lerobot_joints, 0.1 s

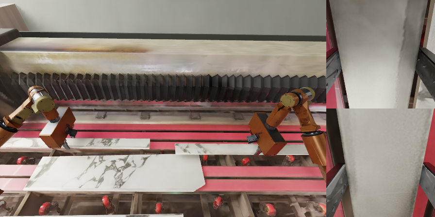R joints 154 -59 -91 -90 40 127 -67, 647 -422 55, 2 0 -100, 100 -1 2, 50. L joints 23 64 -64 -90 -47 114 44, 682 413 53, 1 1 -100, -100 -1 -1, 50. Base. Camera 254 -2 651, 74 -2 -67, -1 -100 1
{"right_j1.pos": 153.7, "right_j2.pos": -58.5, "right_j3.pos": -91.2, "right_j4.pos": -90.0, "right_j5.pos": 39.6, "right_j6.pos": 126.5, "right_j7.pos": -67.3, "right_grip.pos": 60, "left_j1.pos": 22.9, "left_j2.pos": 63.9, "left_j3.pos": -64.0, "left_j4.pos": -90.1, "left_j5.pos": -46.6, "left_j6.pos": 113.9, "left_j7.pos": 44.4, "left_grip.pos": 59, "forward.pos": 0.0, "left.pos": 0.0, "turn_left.pos": 0.0}

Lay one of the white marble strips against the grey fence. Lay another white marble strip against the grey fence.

{"right_j1.pos": 154.0, "right_j2.pos": -59.4, "right_j3.pos": -90.9, "right_j4.pos": -89.1, "right_j5.pos": 38.1, "right_j6.pos": 125.7, "right_j7.pos": -68.4, "right_grip.pos": 11, "left_j1.pos": 22.4, "left_j2.pos": 64.0, "left_j3.pos": -63.7, "left_j4.pos": -88.9, "left_j5.pos": -46.3, "left_j6.pos": 113.3, "left_j7.pos": 45.1, "left_grip.pos": 8, "forward.pos": 0.0, "left.pos": 0.0, "turn_left.pos": 0.0}
